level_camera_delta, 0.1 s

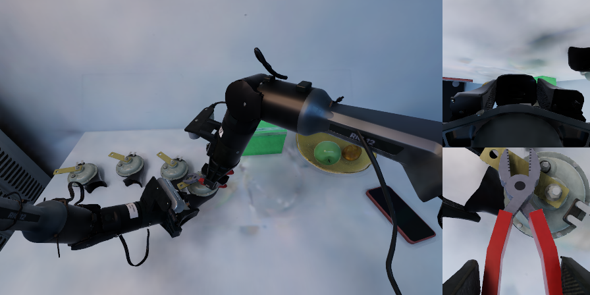R -27 379 281, -29 96 6, 40 6 91, 46. L -103 479 265, 69 54 47, -59 4 81, 53. Camera 548, -3 72 70, 100 4 0

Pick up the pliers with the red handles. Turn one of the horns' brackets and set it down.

R497505491498493499498 L488499506500495500459
